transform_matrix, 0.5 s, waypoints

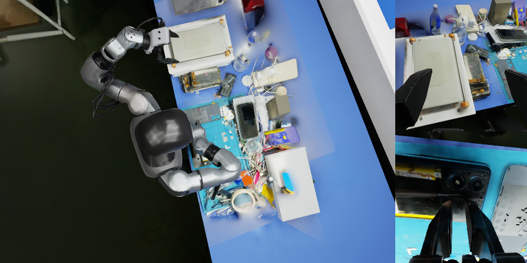R 126 -10 20, -1 -2 -100, 7 100 -2, 12. L 155 286 272, 77 -29 -57, -34 -94 3, 82. Camera 122 -50 1225, 1 5 -100, 94 -34 -1
right matrix: -0.997 0.074 -0.012 0.126 0.074 0.997 -0.020 -0.010 0.011 -0.021 -1.000 0.020; gripper: 0.012
left matrix: 0.546 -0.337 0.767 0.155 -0.170 -0.941 -0.293 0.286 0.820 0.030 -0.572 0.272; gripper: 0.082

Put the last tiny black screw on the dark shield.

right matrix: -0.997 0.074 -0.012 0.134 0.074 0.997 -0.020 -0.016 0.011 -0.021 -1.000 0.051; gripper: 0.020
left matrix: 0.547 -0.338 0.766 0.155 -0.170 -0.941 -0.293 0.286 0.820 0.030 -0.572 0.272
